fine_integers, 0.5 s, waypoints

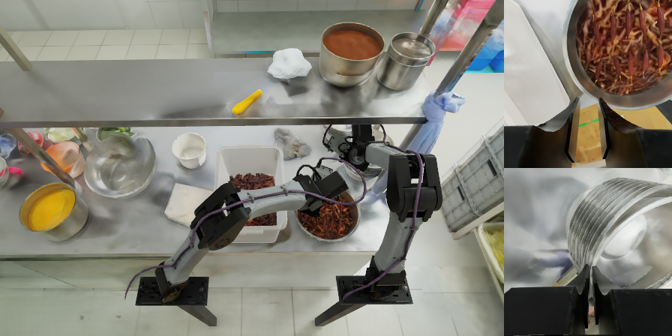R 441 -344 147, 47 -11 -87, 73 -50 46, 3. L 250 -120 178, 48 -16 -87, -41 -91 -6, 23. Camera -171 48 1087, 54 1 -84, 0 -100 -2
44100,-34391,14715,24046,13363,5233,344,25032,-11961,17783,29158,-6457,7994,2287

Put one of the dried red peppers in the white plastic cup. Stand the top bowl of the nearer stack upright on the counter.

44098,-34391,14715,24048,13360,5234,0,26419,-14545,10958,27472,-10668,7170,2372
